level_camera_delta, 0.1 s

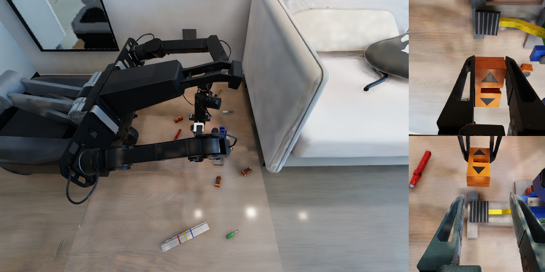R -15 798 602, 4 54 84, 100 0 -5, 42. L -18 837 688, -3 95 -30, 100 1 -6, 26. Camera 980, 1 79 61, 100 -1 0

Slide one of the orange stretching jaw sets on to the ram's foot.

R500500500500500500501 L504498498499499500474
